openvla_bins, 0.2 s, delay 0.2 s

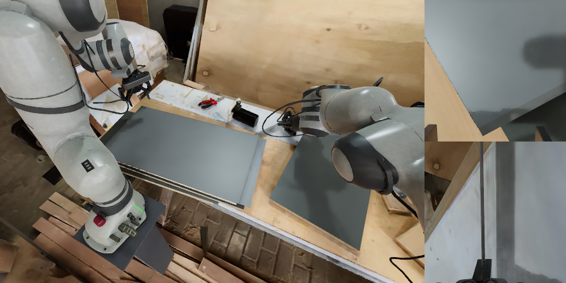R 356 -92 1025, -37 -8 93, 32 92 21, 2. L -357 -194 976, 5 70 71, -77 48 -42, 88. Camera 744, 0 -65 -76

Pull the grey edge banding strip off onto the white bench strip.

128 128 128 128 128 128 1 127 128 127 128 128 128 255
